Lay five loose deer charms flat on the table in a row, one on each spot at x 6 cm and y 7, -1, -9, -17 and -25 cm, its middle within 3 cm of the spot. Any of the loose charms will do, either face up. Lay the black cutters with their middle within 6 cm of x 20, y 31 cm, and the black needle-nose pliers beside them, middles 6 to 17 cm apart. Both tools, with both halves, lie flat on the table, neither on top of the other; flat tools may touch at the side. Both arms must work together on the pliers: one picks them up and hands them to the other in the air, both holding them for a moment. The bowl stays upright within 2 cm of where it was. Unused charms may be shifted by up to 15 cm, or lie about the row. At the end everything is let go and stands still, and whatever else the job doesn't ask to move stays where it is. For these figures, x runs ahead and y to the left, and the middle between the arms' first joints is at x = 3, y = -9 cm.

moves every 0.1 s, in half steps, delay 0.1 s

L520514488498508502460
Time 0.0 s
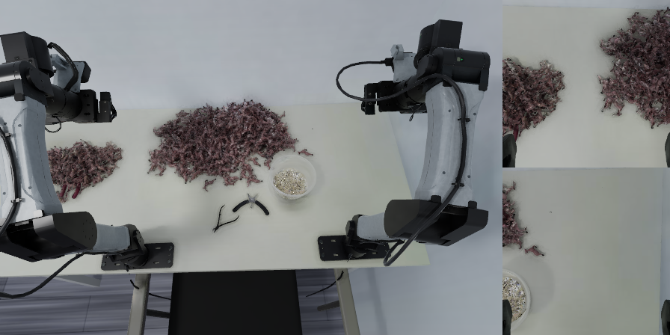C560 R585634368497588547600502502098 L407633365497587549600501504098

L541528477493518505460
L574548455489532509460
L596552442490542513463
L606558431490546515473
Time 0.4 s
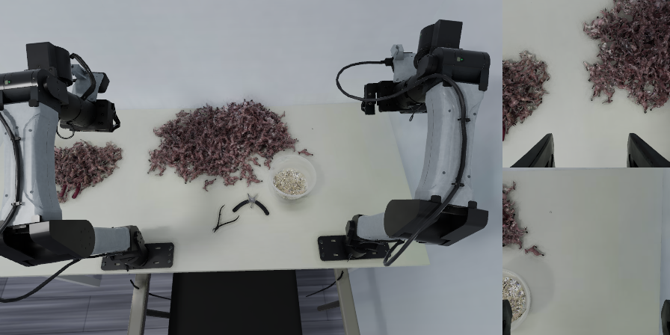C560 R585634368497588547600502502098 L417640361503591542600501491040

L606562433490546515491
L601566437490544515500
L599570438490542515500
L601570441490540515500
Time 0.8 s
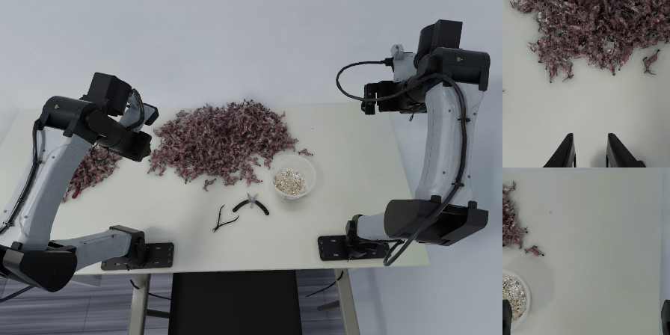C560 R585634368497588547600502502098 L437653348509595531590506458022

L600568443490538515500
L602568443490536513500
L606574445488536515500
L608580446486536514500
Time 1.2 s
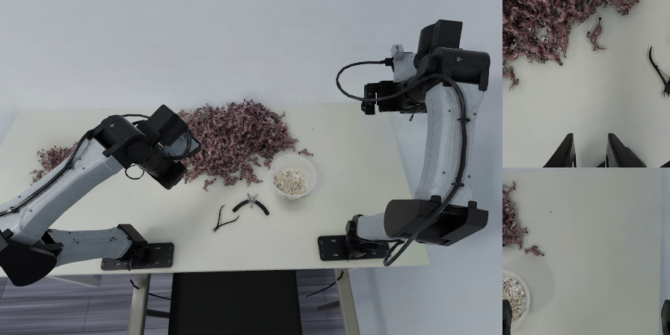C560 R585634368497588547600502502098 L456665336509598520572507431022

L612580448486538512500
L612582446487538510500
L614582442487538508500
L593594452483540508500
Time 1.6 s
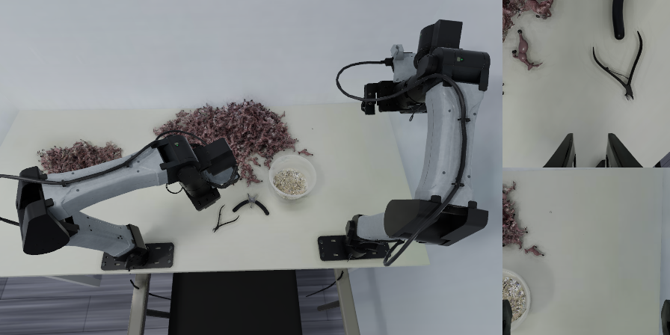C560 R585634368497588547600502502098 L475678326503599510551507414022

L572602461481544510500
L541598479485534504500
L520590488490526503500
L507556493492516499500
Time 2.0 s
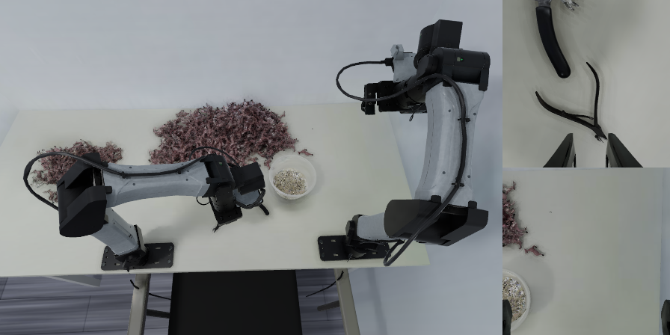C560 R585634368497588547600502502098 L485694321499600502535503406022

L509526495494510497500
L507508495496508497500
L501506492496506501500
L495506491496504503500
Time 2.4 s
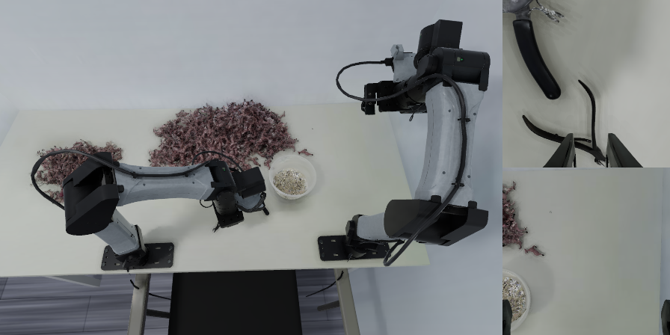C560 R585634368497588547600502502098 L487699321501600502531501405022

L493506493495504505500
L491506493495504505500
L491506493495504505500
L491506493495504505500
L491506491495504505500
L491506491495504505500
L491506493495502505500
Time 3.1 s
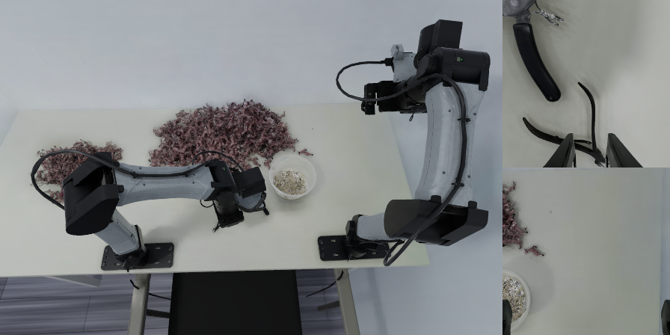C560 R585634368497588547600502502098 L487699321502600502530501405022

L491506493495502505500
L491506493495502505500
L491506493495502505500
L491506493495502505500
L491506493495502505500
L491504493497502506500
L491502495
L492500497
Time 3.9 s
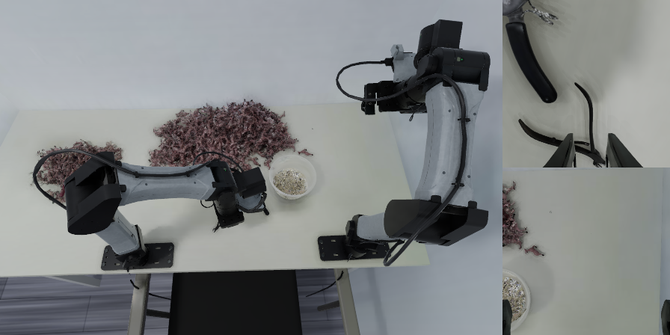C560 R585634368497588547600502502098 L487699320501600500530500405022

L490500497
L490500497
L492500497
L492500497
L492500497
L488514496
L487524494
L485532494
L494526497500500502500
L506520501
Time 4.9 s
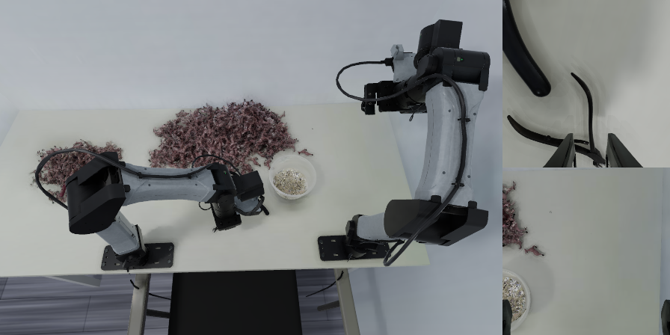C560 R585634368497588547600502502098 L484703319497600499530500405022

L510518503
L508520503
L506518503
L508516503
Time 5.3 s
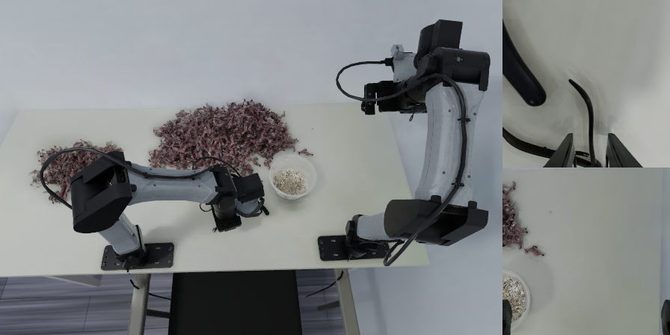C560 R585634368497588547600502502098 L484706319497600499530500405022

L508516503
L506514503
L506510501
L504506501
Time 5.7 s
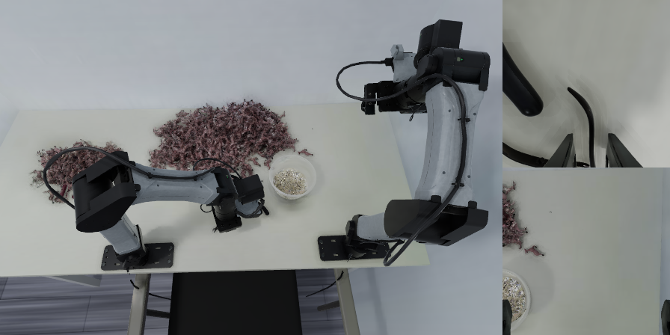C560 R585634368497588547600502502098 L484707319497600499530500405022

L504506501
L504506501
L504506501
L504506501
L504506501
L508506503501500496494
L512506504501500494494
L510506503503500494489
L510506503503500496490
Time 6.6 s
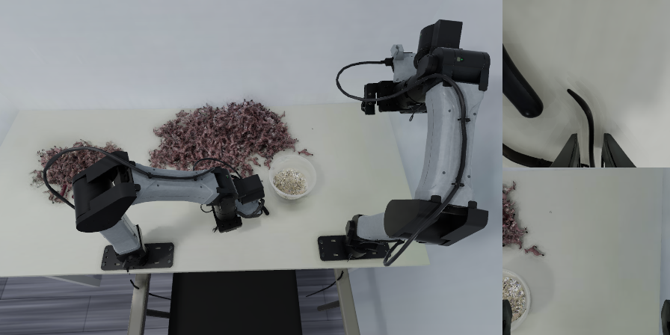C560 R585634368497588547600502502098 L485707319497600499530500404015

L506506503501500496492
L504506503500500498495
L504506501
L504506501
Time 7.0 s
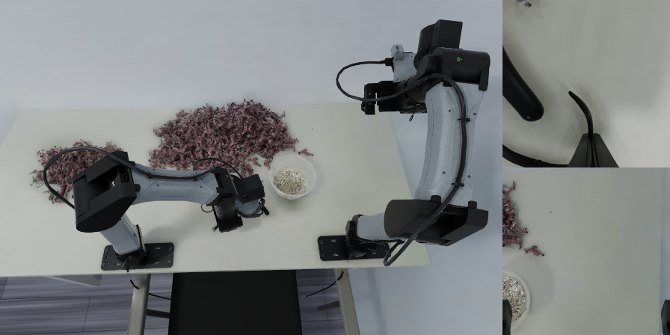C560 R585634368497588547600502502098 L485707320498600499529500404003

L506506501
L504506503500500498504
L506506503
L504506503
R483510494498490498460 L506486501
R465520487497480494460 L506466501
R437536474495462489460 L487444506500494498500
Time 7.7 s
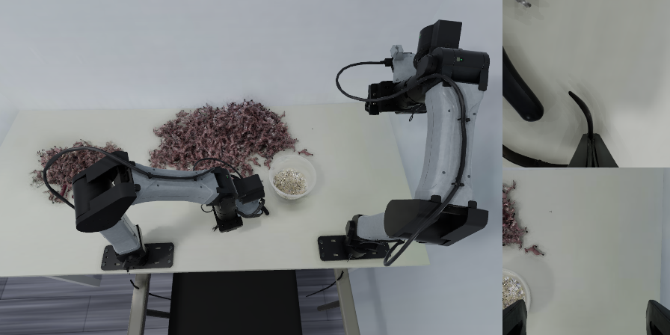C560 R584635368497589546600502504069 L485707320498600499529500404003

R416540465498448486469 L470424514502490498500
R406542460500440482480 L443418523503484496500
R406542461501438480495 L423420534503480496500
R410546466501438480500 L396444541502480498500
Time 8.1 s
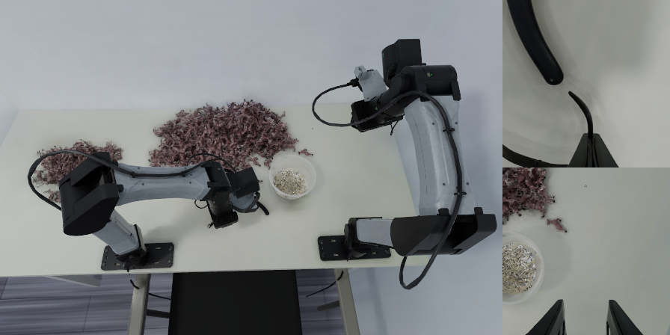C560 R569643362489592539595498532029 L481700322500600500534500406003

R411548468501438480500 L374472536499484504500
R411548470500440482500 L363488532497488508500
R409548470500440482500 L369490531497490506500
R411548470500440484500 L377488532500492502500
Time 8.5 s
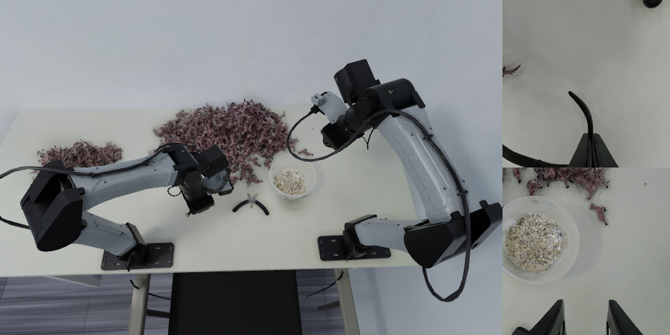C560 R552653355485594530576492564029 L464696330501600500546500411003

R409552470500440482500 L379488531500494502500
R407558472496440481500 L378490526500494502500
R405562471496440481500 L376492524498496502500
R405562473496440481500 L375492516498498502500
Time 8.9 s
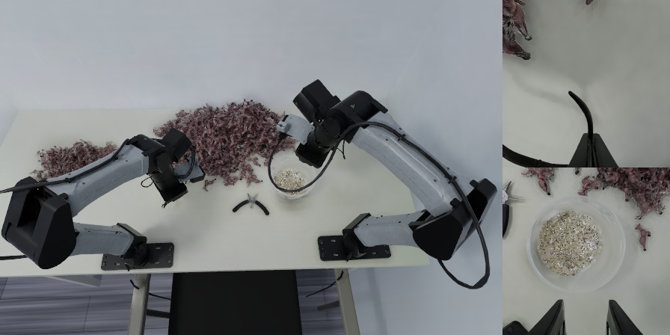C560 R536661348484596522548489587029 L444695338501600500557500418003

R405562471496438481500 L378492508498500502500
R403562469496438481500 L381492497500500502500
R403562469494436483500 L382492489500500502500
R401556469496436483500 L385500483498500500500
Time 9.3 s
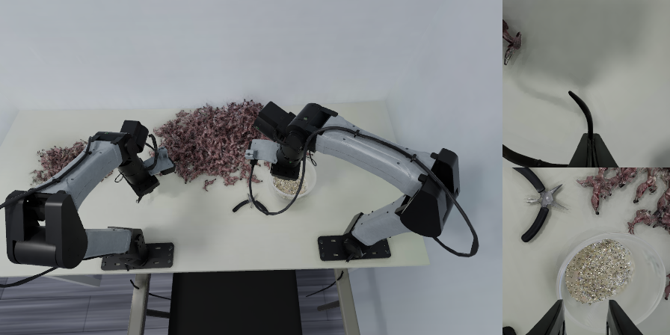C560 R521671342488599512515490598029 L423696342500600500565500424003

R397550470496436487500 L387508481498500500500
R391552470495434489500 L413522485498502500500
R394562466494432487500 L439534490500504500500
R423570474492434485500 L468542500502504502500
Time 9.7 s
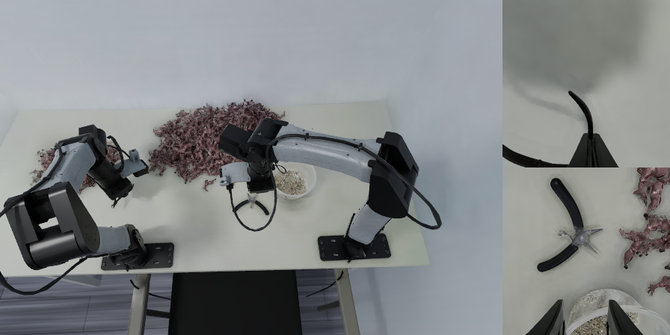C560 R505682337495600506481493598029 L406698339501600498570497429003

R452574482492434487500 L481544508506502503500
R479574489493450491500 L489540511508500503500
R489574492493464495500 L490534513508500503500
R497556492493480495500 L490518513508498503500
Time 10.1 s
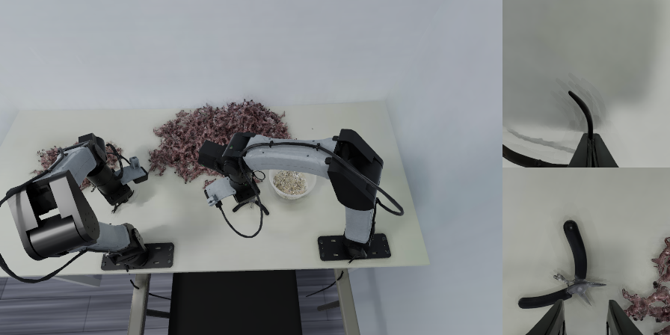C560 R496693335499600503454497589029 L404705338502600496569496427003

R504540488493488495500 L490508513508498503500
R504522488494492497500 L492500511506498503500
R506514487493496495500 L493500507
R510512487493496495500 L494500503
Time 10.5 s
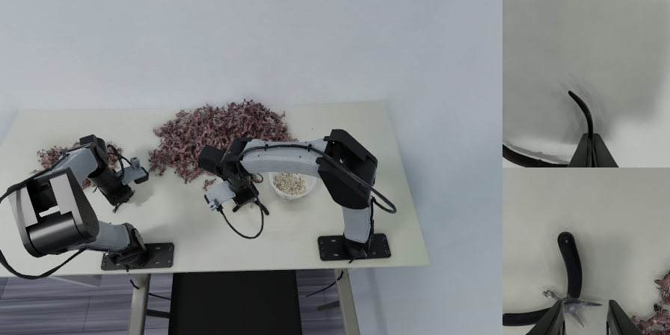C560 R495698336498600503449496586029 L403707339501600498569498427003

R510512485493498495500 L494498503
R510512485493498495500 L494498503
R510512485493498493500 L496498503
R512512485493498493500 L496498503
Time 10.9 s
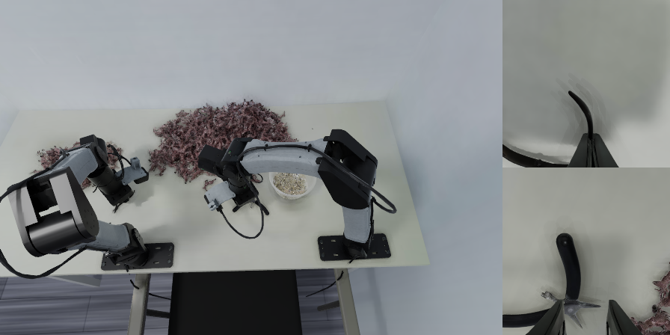C560 R495698336498600504448496586029 L403707339501600498568497427003

R512512485493498493500 L494498503
R512512485493498493500 L494498503
R512512485493498493500 L496498503
R512512485493498493500 L496498503
R512510485493498493500 L494498503
R512510487493498493500 L494498503
R511510489495498493500 L496498503
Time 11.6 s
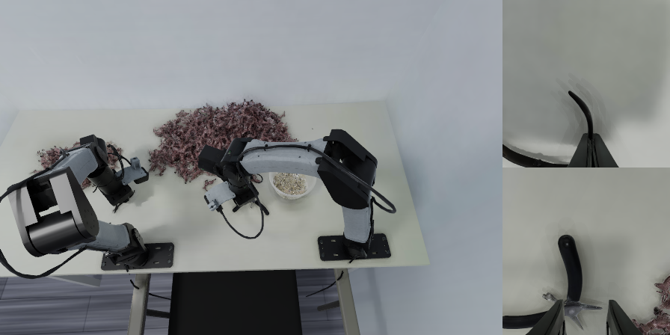C560 R494698335498600503448497585029 L403707339501600498568497427003

R511506489495500493500 L496498503
R511506491497500494500 L496498503
R511506491497500494500 L494498503
R511506491497500494500 L494498503
R511506491497500494500 L496498503
R511506491497500494500 L496498503
R511504491497500494500 L496498503
R511502493 L496498503
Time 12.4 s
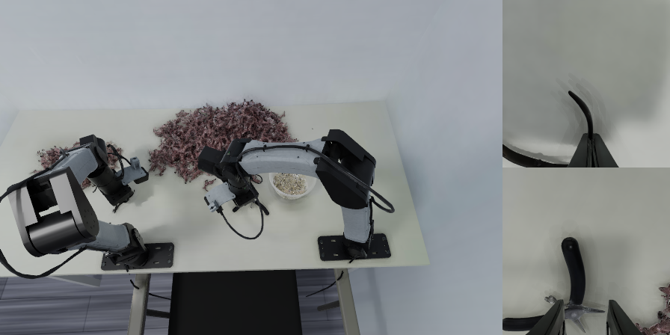C560 R495699335499600502448498585029 L403707339501600498569498427003

R509502495 L496498501
R506500497 L496498501
R506500497
R504500499
R504500499
R504514497 L498498502502500502527
R503524494 L498498500502500502527
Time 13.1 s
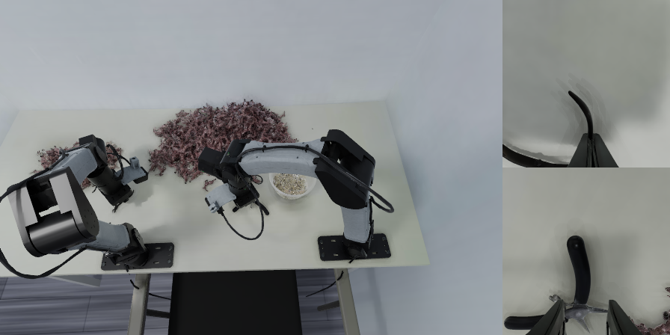C560 R495699334500600501447499585029 L403707339501600498569498428008

R501532494496500497500 L498498500502500502516
R492524499
R485518504501500506500
R485514504503500508500
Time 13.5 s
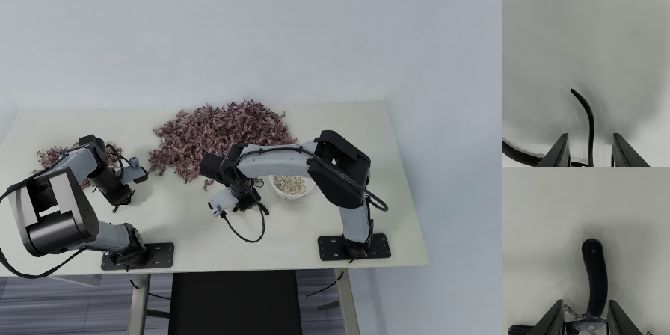C560 R498704333505600499447504585029 L403707339501600499569498428029

R485516506503500508500
R483514506503500508500
R485516506501500506500
R485516506501500506500
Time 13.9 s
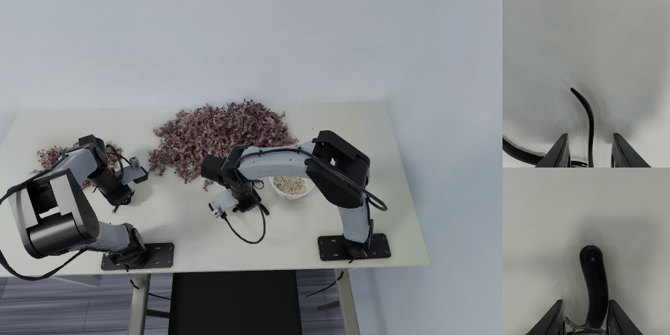C560 R498706333504600499447503585029 L403706339501600499569499428029

R485512506501500506500
R487506506503502506500
R485506506503500506500
R485506506503500506500
R487506504501500506500
R487506506503500506500
R487506506503500506500
R487508506503500506500
R485508506503500506491
R483508508503502508491
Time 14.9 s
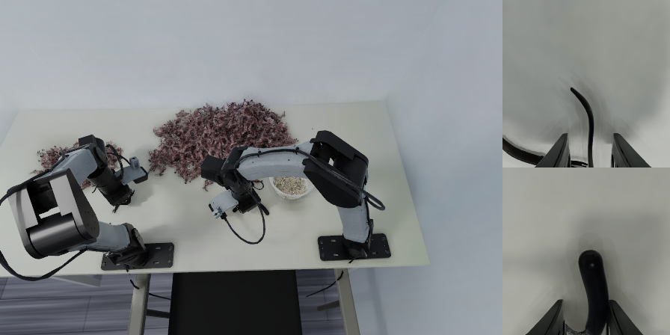C560 R497707333504600499447503585027 L403706339501600499569499428029

R485506506503502506484
R489506505501500504486
R492506501501500504489
R492506501501500504490
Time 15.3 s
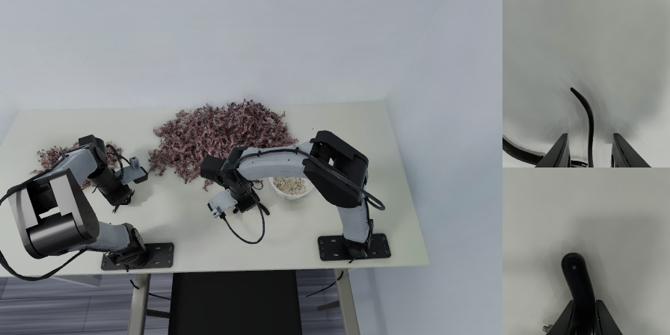C560 R496707333502600500447501585013 L403706339501600499569499428029

R492506501501500504495
R492506501501500504495
R492506501501500504495
R492506501
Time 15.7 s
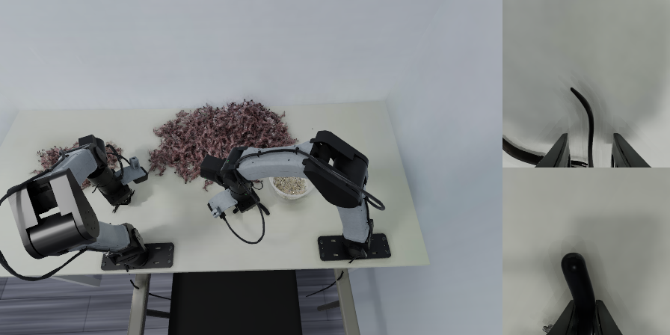C560 R496707333502600500447501585012 L403706339501600499569499428029

R492476503 L504474501500500500511
R492446503 L504446501500500500511
R487422508501496524490 L530418504503500480506
R482398516504490545490 L556402507503498460500
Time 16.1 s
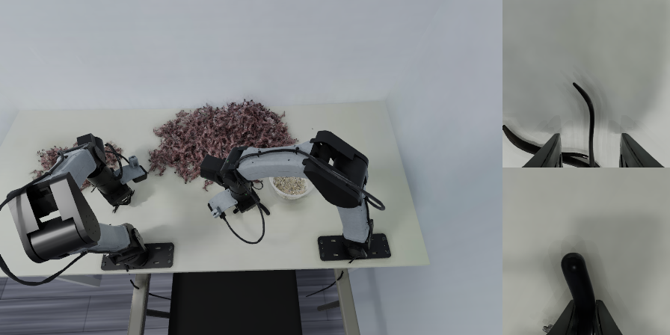C560 R496706333503600499447502585012 L403703340500600502569501428039

R479378521506486565490 L586402503504498440500
R474372531508484578490 L607406496502500426500
R463380537509482584490 L618406493502500420500
R457390535509480584490 L623404498505500416500
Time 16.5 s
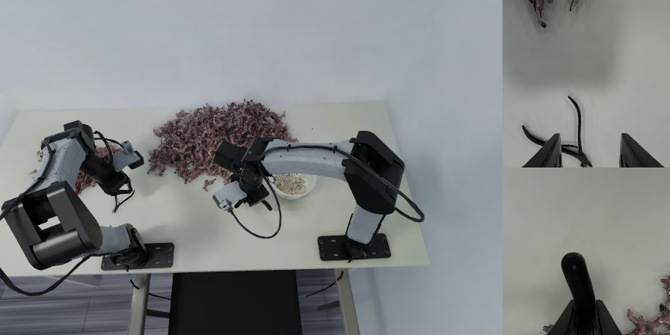C560 R498694334480598498443490582012 L411690343521598507569491428039

R451390536511478586490 L629406503507500414500
R449380538512478590490 L632408505507500414500
R446370539514478595490 L638414510509500414500
R446360539516476597490 L641414514509500414500
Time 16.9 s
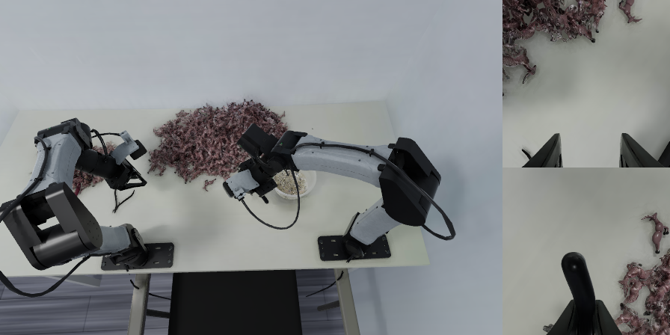C560 R496685337450586495445472579012 L426680344553584511562471427039

R444352541518476597490 L645420517509496412500
R446346541520476597490 L645428517507494412500
R450338544522476598490 L632438521507492416500
R456330543523476598490 L617438531510490423500
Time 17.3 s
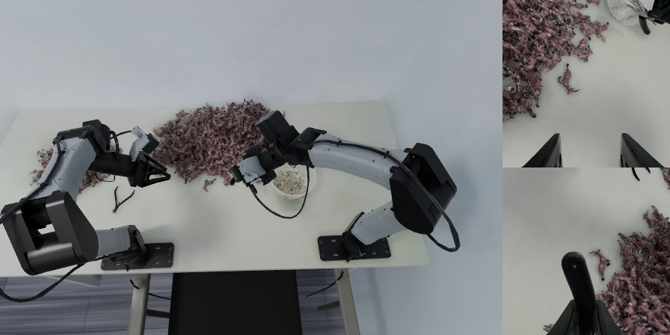C560 R492674342423563490453454576012 L447673345579560513547455424039

R460328541523476600490 L594440537509490433500
R467332538523476598490 L578440538510494441500
R474352531521478585490 L564440539509496447500
R482370528519480573490 L556444534510498453500
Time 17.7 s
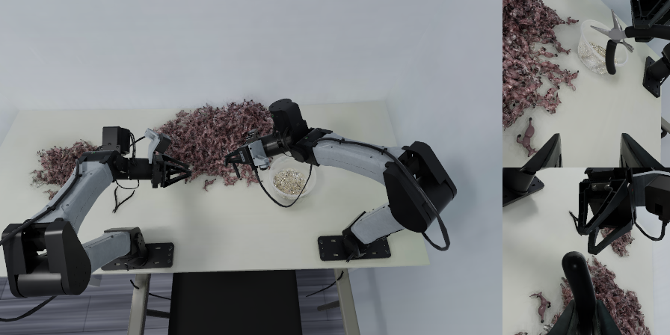C560 R486660349405528486470436571012 L461670346591538518538445425039

R492390517519486555490 L553442527512500457500
R501408508519492539490 L551438525513502461500
R506426503519496527490 L549436523515504464500
R507442505516498520490 L547438522517504464500
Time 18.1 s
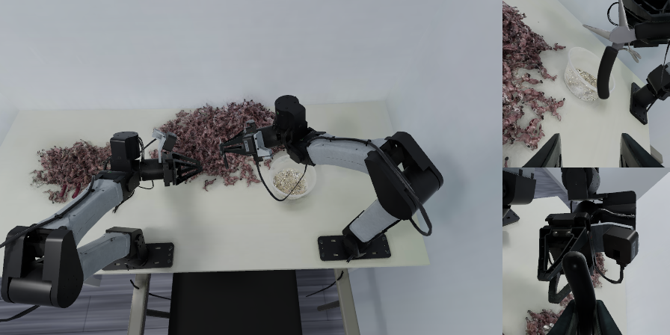C560 R483651351402509480480430568012 L469669349595522521530440426039

R507450507514500516490 L547446522517502466500
R509456509512502514490 L548450520517500466500
R509458511511502511490 L534448519520498474500
R507460511511504511490 L516448516521496481500
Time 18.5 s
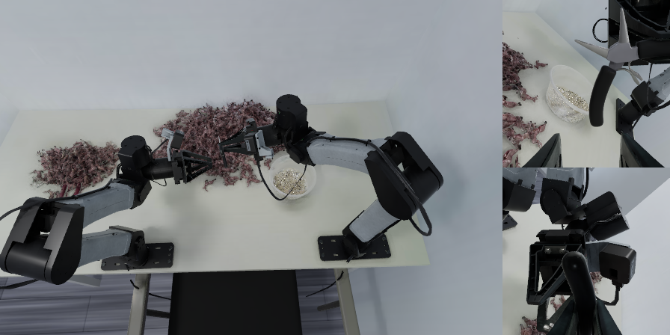C560 R483650350403507479480428567012 L477667350598509518520436426039

R507460511511504511490 L504452513520496486500
R506460513511504511490 L503468506513498492500
R508460513511504511490 L503480504509500495500
R508460513513504512490 L503486504507500495500
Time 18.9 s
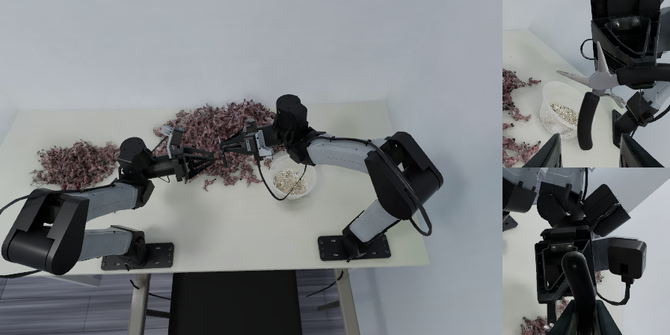C560 R483650350403507478480428567012 L478663351598503520517439423039

R506460513513504512490 L503486504506500497500
R506460513513504512490 L503488504506500497500
R508460513513504512490 L503490504
R506460513513504512490 L503490504
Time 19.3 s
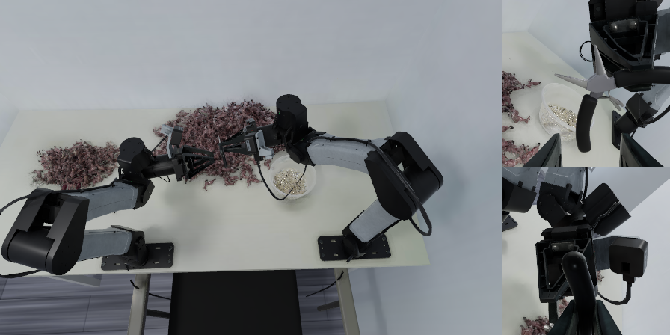C560 R483650350403507478480428567012 L478662351598502520517439422039

R506460513513504512490 L501490504
R508460513513504512490 L501490504504500497500
R506460513513504512490 L503490504
R506460513513504512490 L504490503504500497500
R508460513513504512490 L504492503506500497500
R508460513513504512490 L503492504506500497500
R507460511513504512490 L503492504
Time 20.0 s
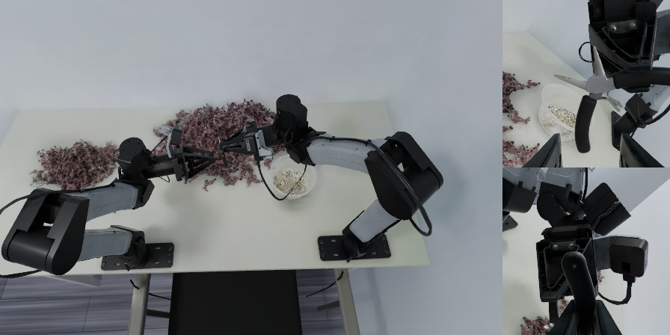C560 R483650350403507478480428567012 L478662351598502520517440422039

R506460513513504512490 L501494504
R506460513513504512490 L501494504
R507460511513504512490 L503494504
R506460513513504512490 L503494504
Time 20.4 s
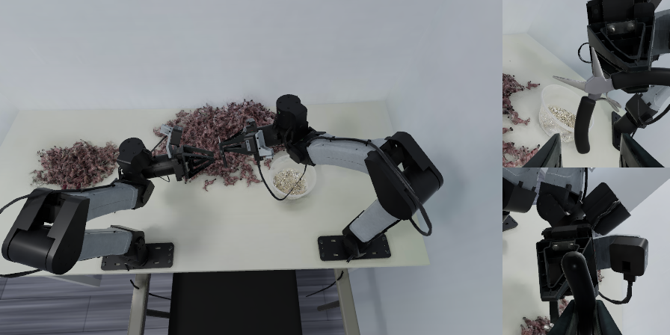C560 R483650350403507478480428567012 L478661351598501520517440422039

R508460513513504512490 L503494504
R506460513513504512490 L503494504
R506460513513504512490 L503494504
R507460511513504512490 L503494504
R506460513513504512490 L517500508510498499500
R508460513513504512490 L527504510514498500500
R508460513513504512490 L529504512516498498500
R507460511513504512490 L526496516518498498500
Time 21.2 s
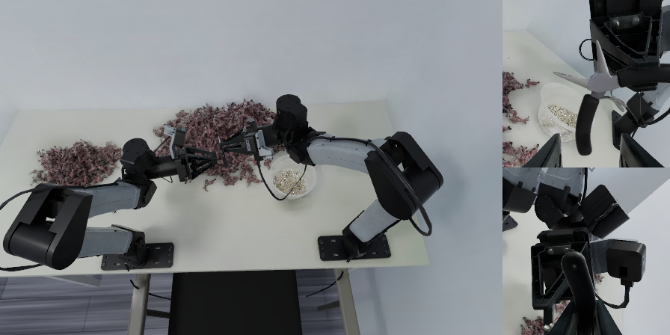C560 R483650350403507478480428567012 L480663351598502519517439422039

R506460513513504512490 L524486515519496496500
R506460513513504512490 L524480513519498496500
R506460513513504512490 L524478515517498496500
R506460513513504512490 L524478519517498496500
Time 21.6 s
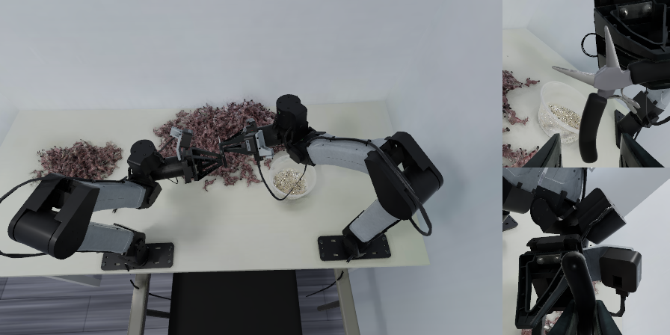C560 R483650350403507478480428567012 L483665351598503519517440422039

R507460511513504512490 L523474521517498496500
R507462511511504511490 L523470521519498494500
R505464507509502509490 L517470520519498494500
R503468504507502509490 L514472518517498494500
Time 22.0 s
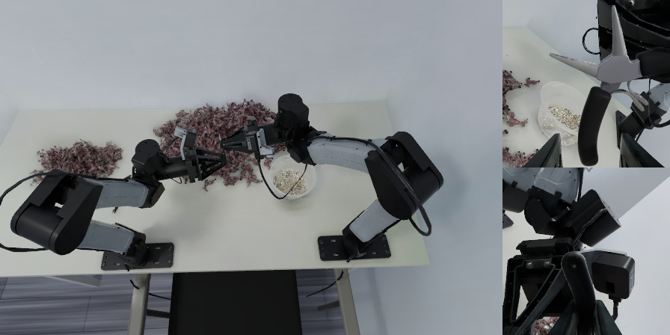C560 R484648351402505479482427566012 L485666352598504520518440422039

R503470504507502507490 L510472517517498494500
R504470503507502507490 L510470515517498494500
R504472503507502507490 L510470513517500494500
R504472503507502507490 L510470513517500496500
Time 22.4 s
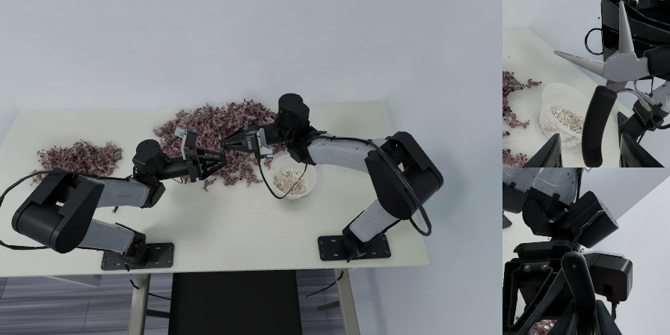C560 R484648351402505480483427566012 L486666352598503521519440422039

R504472503507502507490 L510472513517500496500
R504472503507502507490 L510472513517500496500
R504472503507502507490 L511472511515500496500
R504474503507502507490 L509472511515500496500
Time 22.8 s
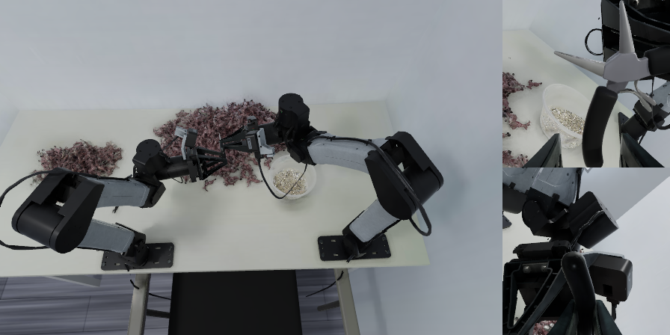C560 R484648351402504480483427566012 L486666352598503521519441422039

R504476503507500505490 L509472511515500496500
R502480500505500505490 L509472511515500496500
R502482500 L509472511515500496500
R500482500 L509472511515500496500
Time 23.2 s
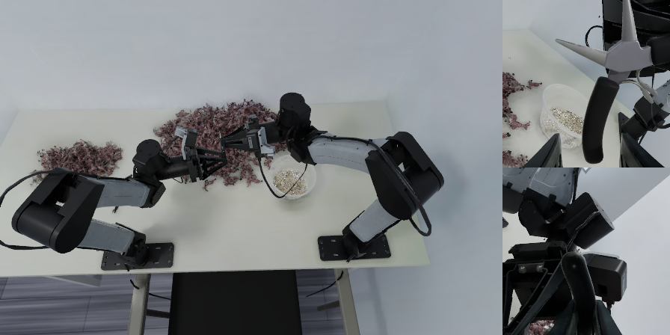C560 R484647352402503480484426565012 L486666352598503521519441421039

R500484498 L507476509513502496500
R500484498 L505484507511500495500
R502484500 L503490504506500497500
R502484500 L502496502
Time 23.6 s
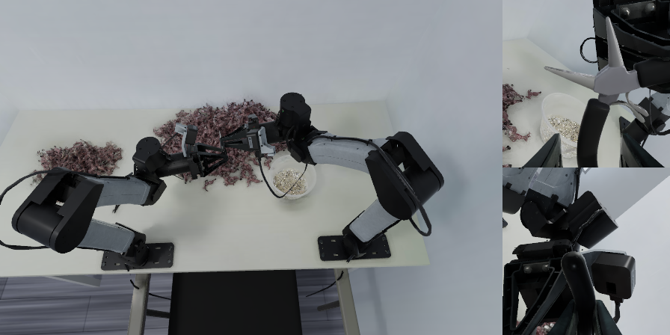C560 R484647352402503480484425565012 L487663353598501521518444419039

R500486498
R500486498
R500486498
R500486498
R500486498
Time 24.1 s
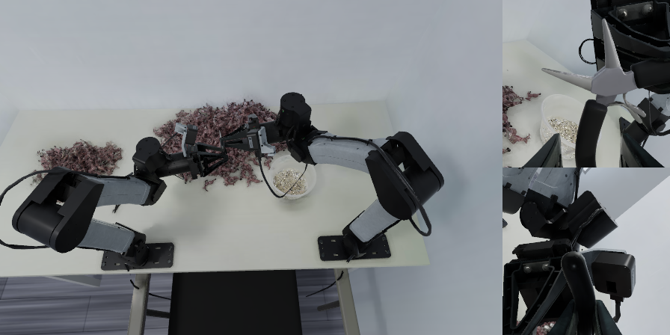C560 R484646352402503480485425565012 L487662354598500521518445418039

R500486498
R500488500
R500490500
R500492500
